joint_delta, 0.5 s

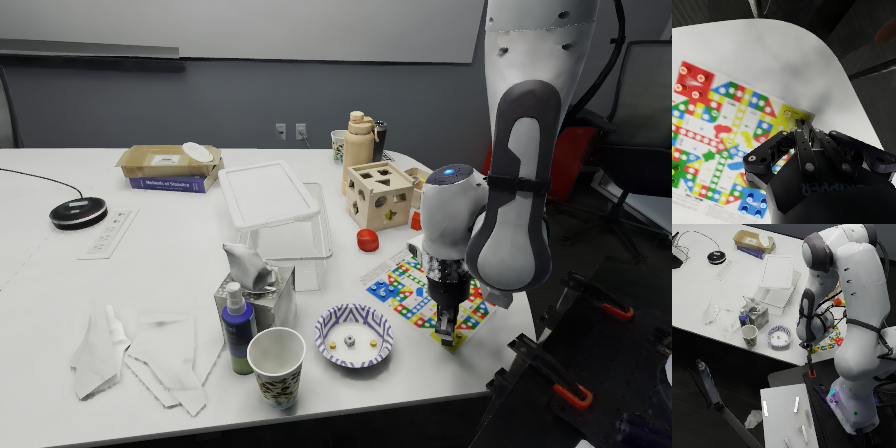R joints 7 46 -5 -143 -19 178 -2, 335 18 17, -19 -8 -98, -40 92 0, 11. Camera 167 515 590, 58 -59 -56, -70 -72 4

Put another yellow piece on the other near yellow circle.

R500494500496499498503514
